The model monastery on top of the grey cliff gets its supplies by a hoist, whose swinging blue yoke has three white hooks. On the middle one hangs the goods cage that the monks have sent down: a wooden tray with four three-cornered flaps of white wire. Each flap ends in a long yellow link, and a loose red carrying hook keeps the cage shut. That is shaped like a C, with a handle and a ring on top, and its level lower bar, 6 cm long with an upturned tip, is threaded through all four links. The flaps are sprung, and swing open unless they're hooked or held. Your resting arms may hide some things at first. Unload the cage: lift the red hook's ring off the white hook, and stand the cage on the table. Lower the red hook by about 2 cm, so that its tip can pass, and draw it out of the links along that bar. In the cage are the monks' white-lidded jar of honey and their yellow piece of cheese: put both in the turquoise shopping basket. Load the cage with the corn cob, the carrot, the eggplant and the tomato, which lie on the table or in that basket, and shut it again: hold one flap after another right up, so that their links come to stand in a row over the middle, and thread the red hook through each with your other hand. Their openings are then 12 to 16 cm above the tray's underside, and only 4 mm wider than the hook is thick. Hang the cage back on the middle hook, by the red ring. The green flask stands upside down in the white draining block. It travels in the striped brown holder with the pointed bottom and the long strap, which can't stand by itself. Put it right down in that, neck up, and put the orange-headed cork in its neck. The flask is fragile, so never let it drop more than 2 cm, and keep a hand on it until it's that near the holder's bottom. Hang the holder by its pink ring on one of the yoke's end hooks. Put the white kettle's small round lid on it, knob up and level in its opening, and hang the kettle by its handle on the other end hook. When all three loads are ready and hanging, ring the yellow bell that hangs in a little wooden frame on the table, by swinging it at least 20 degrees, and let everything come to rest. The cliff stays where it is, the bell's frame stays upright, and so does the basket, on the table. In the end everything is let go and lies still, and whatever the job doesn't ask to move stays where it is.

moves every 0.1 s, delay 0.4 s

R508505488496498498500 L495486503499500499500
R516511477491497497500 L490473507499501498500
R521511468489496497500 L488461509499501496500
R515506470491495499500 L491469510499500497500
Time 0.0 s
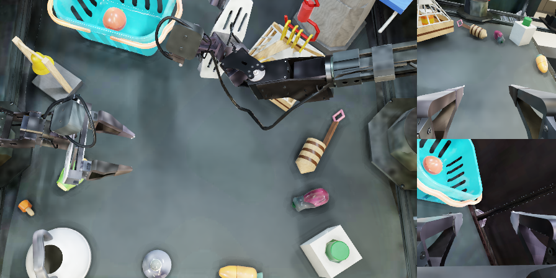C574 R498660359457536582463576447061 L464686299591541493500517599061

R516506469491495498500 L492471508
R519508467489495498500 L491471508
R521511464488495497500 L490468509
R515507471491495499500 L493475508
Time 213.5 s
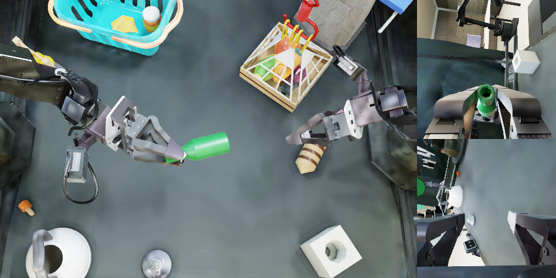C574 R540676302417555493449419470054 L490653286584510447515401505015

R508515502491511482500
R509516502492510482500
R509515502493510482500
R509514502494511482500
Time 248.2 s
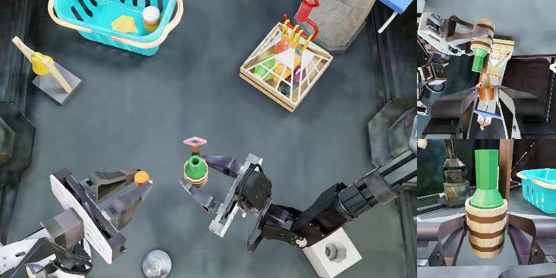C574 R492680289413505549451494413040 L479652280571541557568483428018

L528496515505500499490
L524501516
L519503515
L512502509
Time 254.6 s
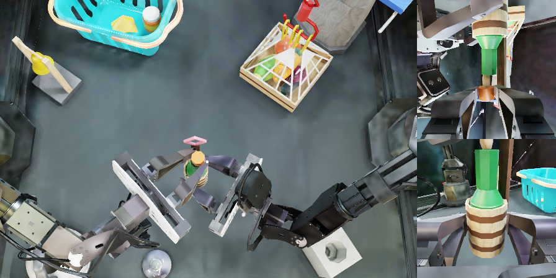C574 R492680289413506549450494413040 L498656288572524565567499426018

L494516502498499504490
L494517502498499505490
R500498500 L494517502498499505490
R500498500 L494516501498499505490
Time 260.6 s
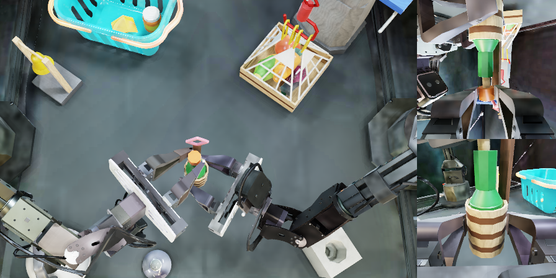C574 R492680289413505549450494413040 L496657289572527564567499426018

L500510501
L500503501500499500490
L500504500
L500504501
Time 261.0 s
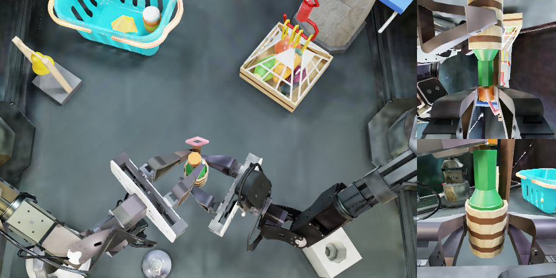C574 R492680289413505549450494413040 L496660289572527564567499426018

L500503501
L500503500
L500504500
L501503500
L500504500
L500504500
L500503500
L500504500
L500504500
L500505500
L500504501
L500504501
L500503500500499500514
L500503500500499500513
L500504500500499500510
L501504500
L501503500
L501504500
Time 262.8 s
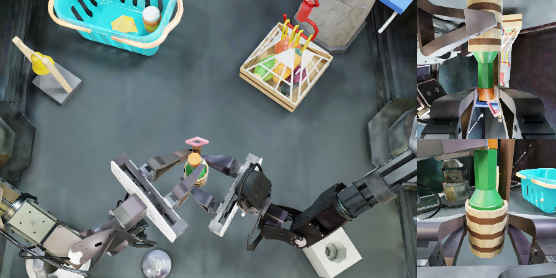C574 R492680289413505549450494413040 L496660289571527565567499426029

L501503500
L501504500
L501504500
L501504499
L501504500
L501503500
L501504500
L501503500
L501503500
L501504500
L501504500
L501504500
L501504500
L501503500
L501504500
R513495507500504499490 L495501495
R526491513500508499490 L489497490499500501500
R536486517500511499490 L485494487
R538485517500511499490 L479487482
R537485517500511499490 L475482479499499499500
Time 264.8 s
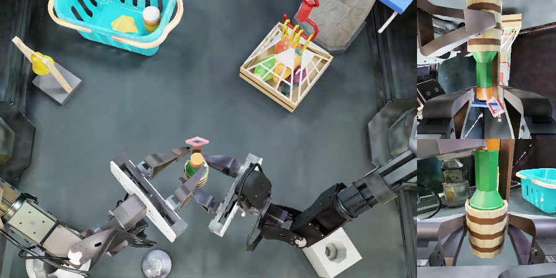C574 R493680290414506551449494414040 L496660289571527565568499426030

R536487517500511499490 L472479476
R537487519501512499490 L476483480495500499500
R538487519501512498490 L481489486492499499500
R535489517501510498490 L486492491491499499500
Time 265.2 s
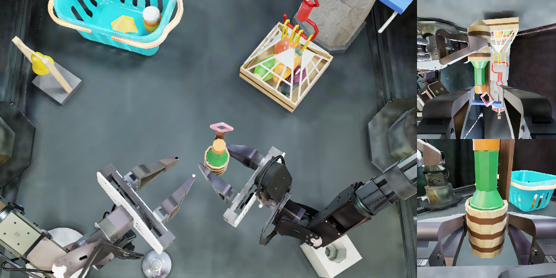C574 R504675296422506562438495422040 L489658283571528565568500426030

R536488517500510499490 L487496493488497499500
R537488519500511498490 L486499492485497500500
R535490518501511498490 L486500492485497500500
R535490518501511498490 L486500491484497500500
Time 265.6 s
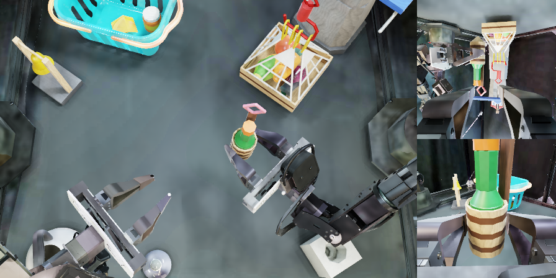C574 R516670302431506573427496432040 L481655276571532563568496426030

R537490518501511498490 L485502490483497501500
R535490517501510498490 L486501489484497501500
R535490517501511498490 L485502490484497501500
R536490518501511497490 L484502490483496501500
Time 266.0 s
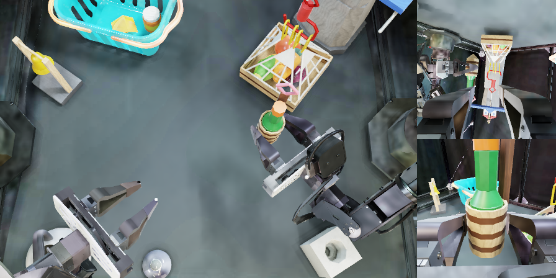C574 R528665308442507581418496442040 L476657274568543560571486431030

R534491517501510497490 L485502490484496501500
R534491517501511497490 L484503490485496502505
R536490518502511497490 L484503490484495503505
R534491517502510497490 L485503490485496503500
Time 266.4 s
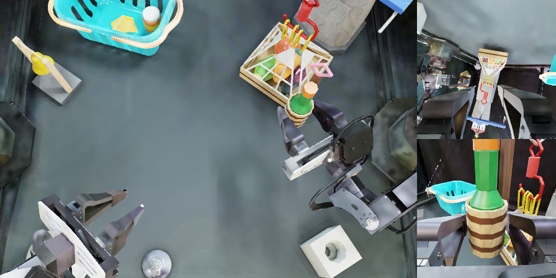C574 R540661315454508589411497454040 L470658271564554554574475437030

R518496509502506498490 L482503489483494503500
R504500503502502499490 L478505486481493504500
R499502500 L476505485480492506500
R499503500 L476506485480491507500
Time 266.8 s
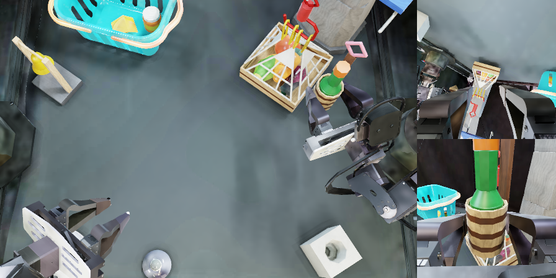C574 R551656321467508594406498467040 L464661269559565547578469446034

R499502500 L475507486480490507500
R499502500 L475507485480490508500
R499502500 L474508486482489509500
R500503500 L474510488483489510500
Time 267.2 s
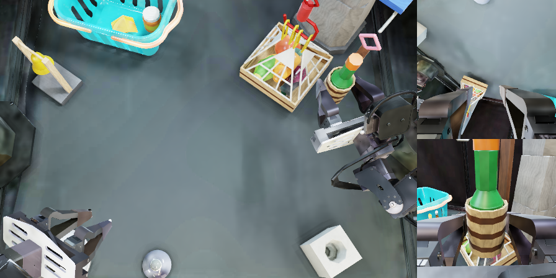C574 R553655321469508595405498469040 L456664265550578537585464461034

R499502500 L474511489484487511505
L474512491485487512505
L474512491486486512500
L475511491486485512500
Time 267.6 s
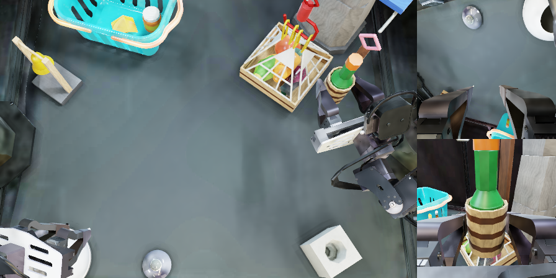C574 R553656321469508595405499469040 L446667260537589525592467480034

L476509489486485513500
L476509489487484513500
L481510491489484514500
L486510493491484515500
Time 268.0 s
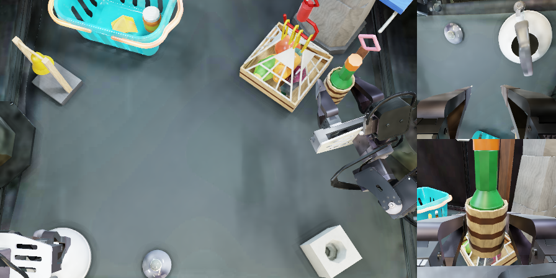C574 R553656321469507595405499469040 L436671256521597513598478499039

L491516494494489511500
L493521495497494506500
L493522495499498503500
L494519495
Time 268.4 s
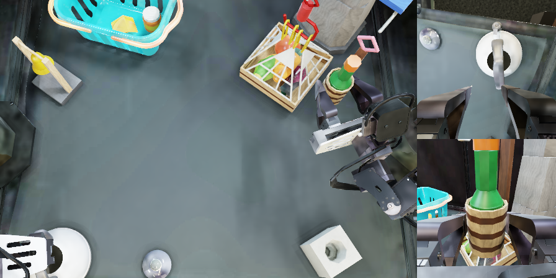C574 R552656321468507595405499468040 L428673253505600502598495518039

L494517495
L495515496
L496514496501500502500
L497511496
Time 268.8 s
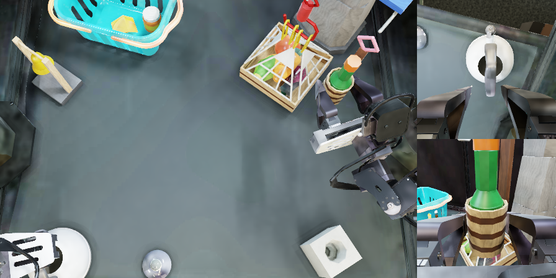C574 R552656321468507595405500468040 L426679252500600500597500523039

L499506498
L502502499500499500500
L504500499
L503500499
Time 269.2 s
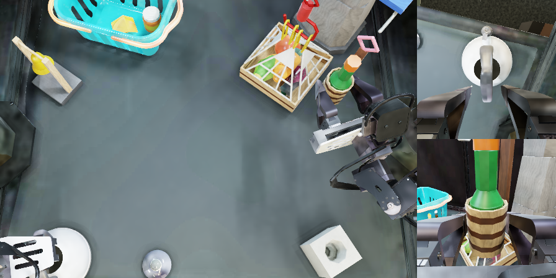C574 R552656321468507595405500468040 L425682251500600500598500522039

L502500499
L502500498
L502500498
L502500498
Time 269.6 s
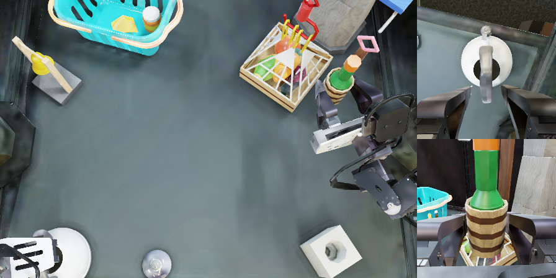C574 R552656321468507595405500468040 L425682252500600501598500522039

L502501498
L502500498
L502500497
L502501498
L502500498
L502500498
L502500498
L502500498
L502508498
L502514497499498500500
L501518499
L500515501
L500514502
L499513503
L499514503
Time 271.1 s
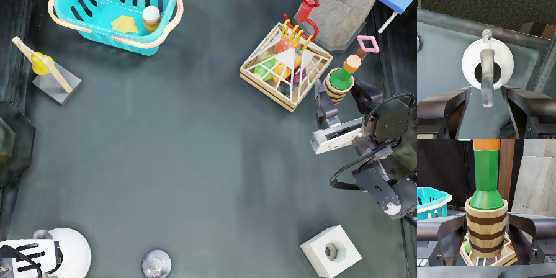C574 R552656321468507595405500468040 L426685250501600499597499522039

L498513503
L499509503
L499507503
L499505502501499502461
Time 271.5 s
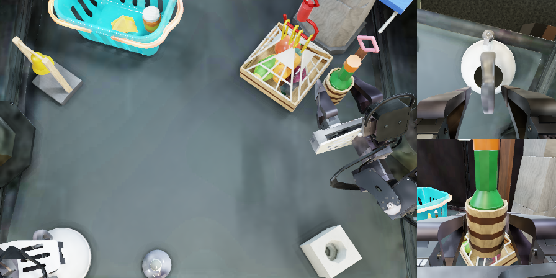C574 R552656321468507595405500468040 L426688250501600499597499523039

L498505503501499502461
L499504503501499501476
L499504503501500501486
L499504503501500501486
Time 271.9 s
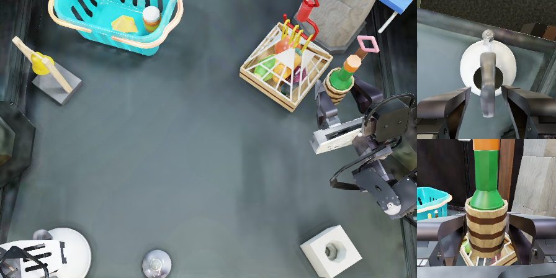C574 R552656321468507595405500468040 L426689250501600499597499523024

L500503503500499501486
L500500503
L500497503501500500490
L500498503
L500498502
hold
L501498500
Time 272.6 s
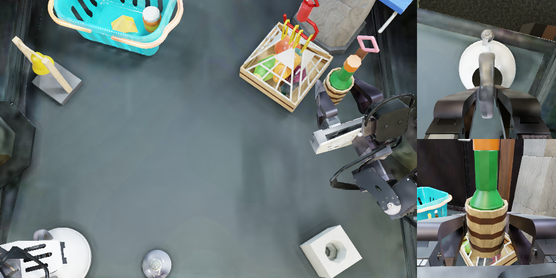C574 R552656321468507595405500468040 L426689250500600500597500523015

hold
hold
L500498501
hold
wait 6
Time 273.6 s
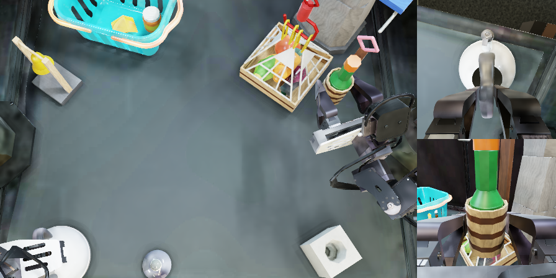C574 R552656321468507595405500468040 L425689251500600501597500523015

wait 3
R503500504499499501490 L504486501498500499490
R506500507 L508471502
R505500507 L508472502
R504499507500500502490 L516481510499501499490
R504500507 L523489518499503499490
R504500506 L524493519
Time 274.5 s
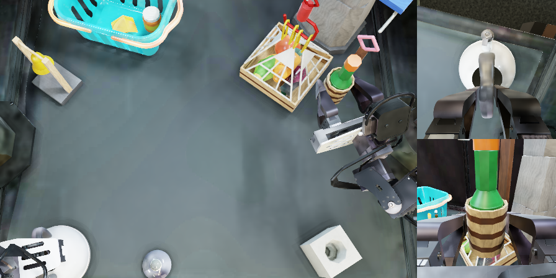C574 R553656322468507594405499468040 L427685252501600499597499523015

R504500506 L526497520501502500490
R505499507 L528502522502504501490
R505499507500499501490 L530506524502503501490
R506501508 L531506526502502501490
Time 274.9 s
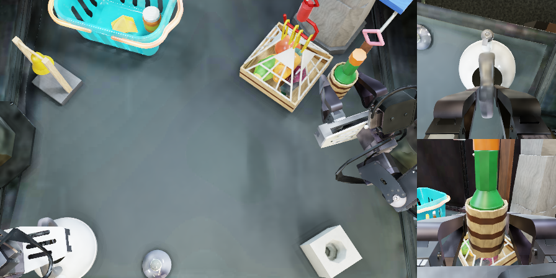C574 R555656324468507594405498468040 L433680257502600498598499521015

R506502507 L532504526502503501490
R505502507 L532503524501503501490
R505503507 L531504525501503501490
R506504507 L531504525501503501490
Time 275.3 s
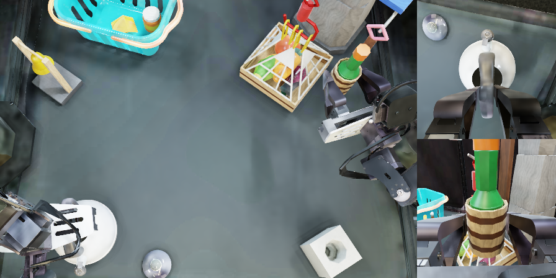C574 R557656326467507594406498467040 L443680266502600500599499517015

R506505506 L530503524501503501490
R506504507 L530503525501503501490
R505503507 L531503525501503501490
R505502507 L529503524500502502490
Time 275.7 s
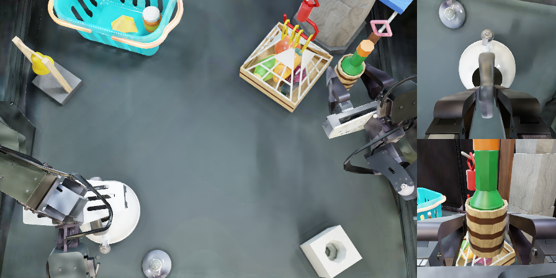C574 R559657329467507594406498467040 L454680275502600501599498512015

R504503505502500499490 L530503524500503502490
R503505504503500497490 L531503525500503501490
R502506503504500496490 L529503524500503501490
R501506503504500497490 L529504524500503501490
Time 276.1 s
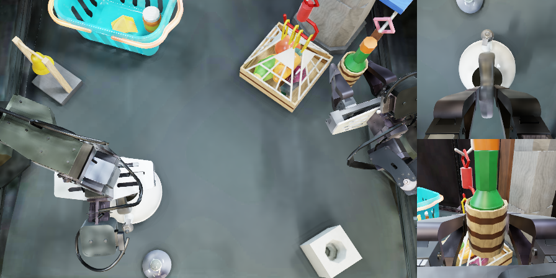C574 R560659331467507594406498467040 L464680284502600501600498508015

R501506503504500497490 L531503525500503501490
R502505503503500497490 L529503524500503501490
R502504505504500497490 L530504524500503501490
R502504506504500496490 L529505524501503501490
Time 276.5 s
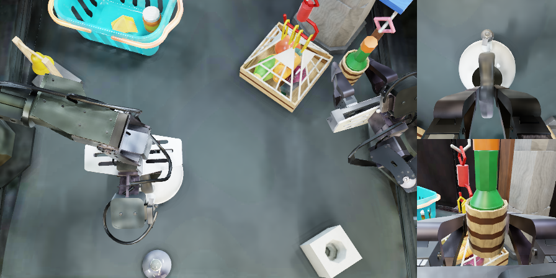C574 R561660332467505594406501467040 L474680293501600501600499504015

R502504506504501496490 L524504519500503501490
R501504505504500496490 L514512512
R501504505504500496490 L506519506500501502490
R501503504504500497490 L503521501
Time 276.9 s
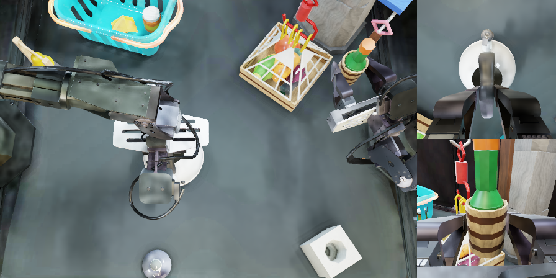C574 R562662333467502594406506467040 L485681302501600502600499500015

R502503504503500497490 L500518501
R502504504503500497490 L498518501
R502504505503500497490 L497517501
R501504505503500497490 L497516500
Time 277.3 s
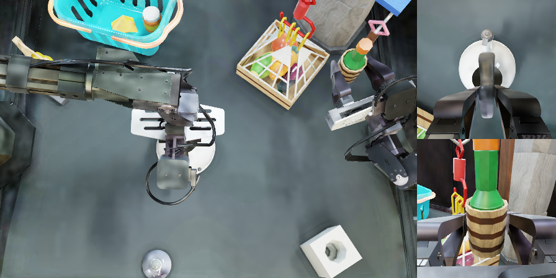C574 R562663335467500595406510467040 L489684306501600502600499499015

R501503504503500497490 L497513500
R501502502501501498490 L497508498
R502502501 L497503496499501501490
R502501500 L498500494
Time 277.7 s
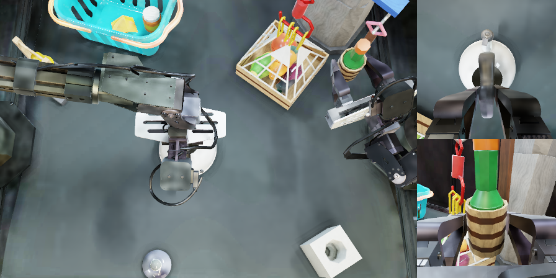C574 R563663336467498594406513468040 L489688306501600502600499499015

L498500495
R502501501 L498500495
R501501500 L499500495
L498501495
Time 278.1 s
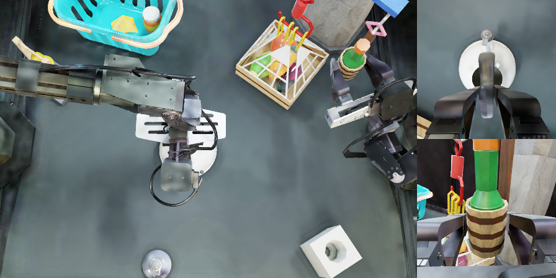C574 R563663336467497594406514468040 L490689306501600502600499499015

L498501495
L499500495
L498500495
L498501495
L498501495
L498501495
L498500495
L498500495
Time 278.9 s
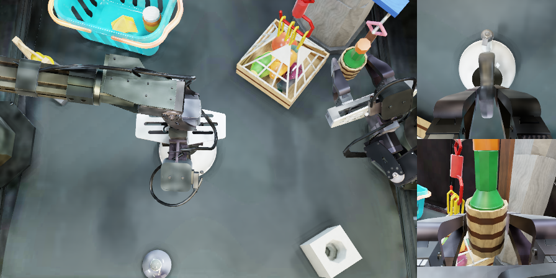C574 R563664336468498595406515469040 L489689306501600501600499499015

L499500497
L499500497
L498501497
L499501497
L499500497
L499500497
L499500497
L499500497
L499500497
L499500498
L499500497
L499500497
L500500497
R499500500500500501521 L499500498499500500530
R500500500499500501521 L499501498499500500530
R500500500500500501518 L499500498499501500523
L499500498500500500505
hold
R500498500
hold
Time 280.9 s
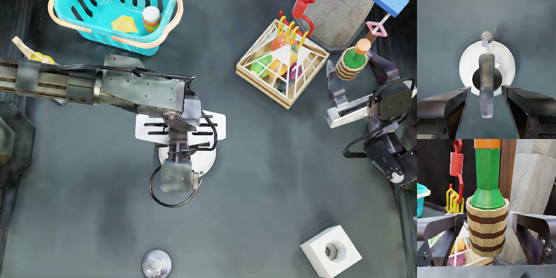C574 R563664336468498595406515469059 L489689305501600501600499499043

hold
hold
hold
hold
hold
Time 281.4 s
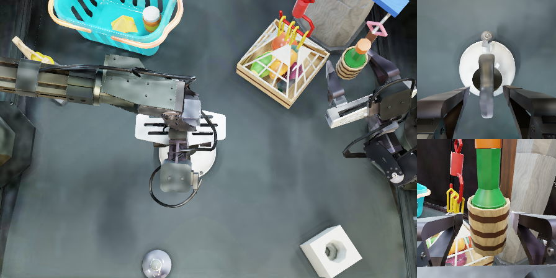C574 R563664336468498595406515469059 L489689305501600501600499499044

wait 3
R503500487 L500485500499499499500
R507500474 L500469500499498498500
R508500464 L502457500499498497500
R505500473 L504466500499498496500
R501500479493502501500 L501484500498492494500
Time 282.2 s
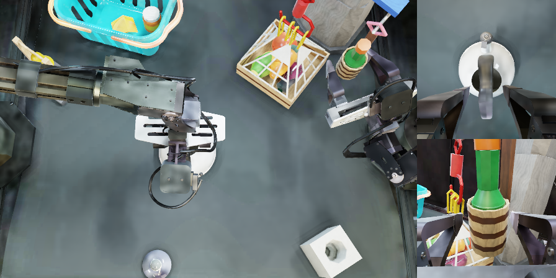C574 R564664336469497595406515469059 L489689305500600501600500499044

R498501481486503502500 L499497500497486491500
R494501483480500502500 L498502501496482489500
R492502486477496502500 L498502501496481488500
R488503488476496501500 L499501502495481489500
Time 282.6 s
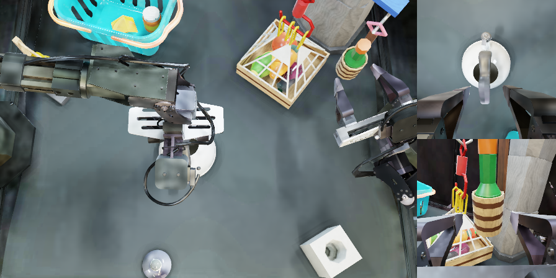C574 R566664326468498595406514469059 L489679304503600500600497504044

R485502487476496501500 L499499502495482488500
R482502486477495499500 L499500503494482489500
R480502485477494498500 L499501503494482488500
R478501482478492498496 L500502504493481489500
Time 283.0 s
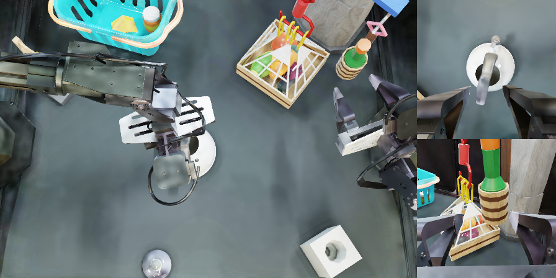C574 R564665322467521592406505465059 L487679304517598498595484527044

R476501480479490497500 L500501505493481489500
R473500478480488497500 L500501505492482489500
R471499478481487497500 L500502505491482489500
R469498476483484498500 L500502505491482489496
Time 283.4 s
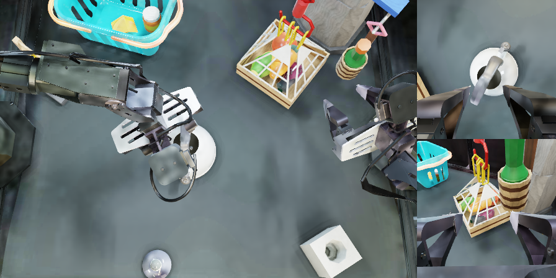C574 R558666317461545580409497458058 L486679304532595496583474549044

R468498476484483499500 L500501505490482489500
R467499474486482499494 L500502506490483489500
R466500473488481499494 L500502506490483489500
R464500472489480499495 L500502506489483490500
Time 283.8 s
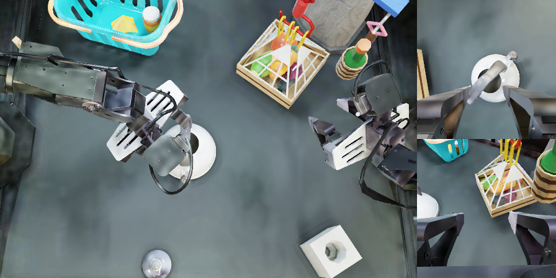C574 R550668310453563562417493445056 L485679304545589495566470569042

R463500472490479500500 L500502506488483490500
R463499473491479502500 L500502506488484490500
R463498473492479504500 L500503507488484490500
R462497472493478506500 L500503506487484490500
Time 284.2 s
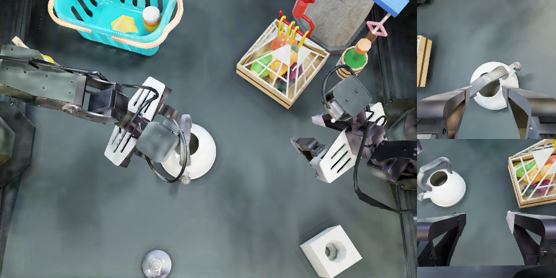C574 R540670301444573540432488428050 L484679304558582494546473584040

R462498471494478506500 L500503506486485490500
R461498471494478507495 L500503506486486491500
R460498472495479508495 L500503506486486491500
R459499472495480510500 L500504507486486492500
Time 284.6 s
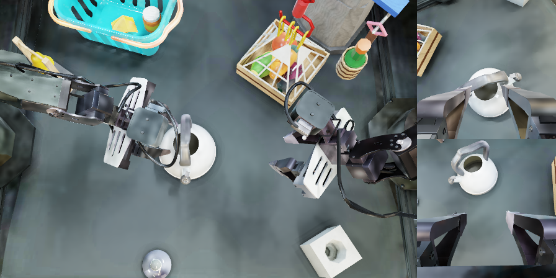C574 R530672293437575519453482414049 L483680304568573494525484595040

R460500472496480511500 L500504507486486491500
R471495480497486509500 L500504506491491494500
R471495481497487510500 L500504506492492494500
R466497478498485512500 L500505505490492494500
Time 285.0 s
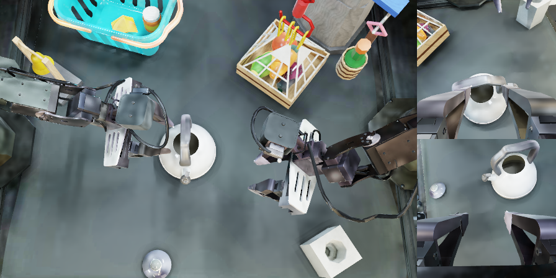C574 R518676283431572498479477405045 L482680304577563494508500600040

R471495482497489510500 L501505504492493496500
R470495482497489512500 L500506503491494496500
R465497479498487514500 L499508503488492495500
R470494482498490513500 L500507503492494496500
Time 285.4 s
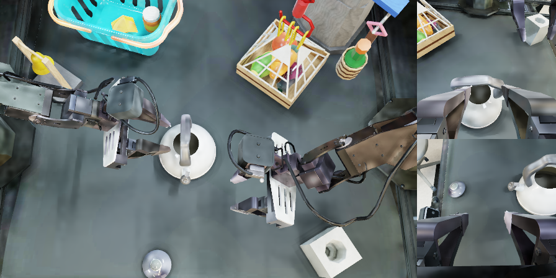C574 R510680276427567484500476403045 L482680305583555495497514599040

R469494482499490514500 L500510503491494497500
R465495480499488517500 L499514503487493497500
R470493483498492515500 L500514502490494498500
R470493483498492516500 L499512503490494497500
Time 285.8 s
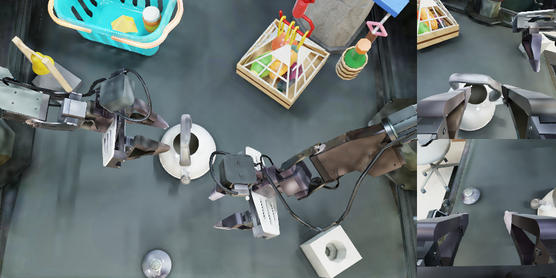C574 R502684270425560473516476404045 L481680305587549495490528596040

R467494479499491519500 L499512503487493496500
R472491483499493516500 L499511503490495497500
R472490481499494518500 L499511503490495497500
R470492476500493521500 L498511502487494497500
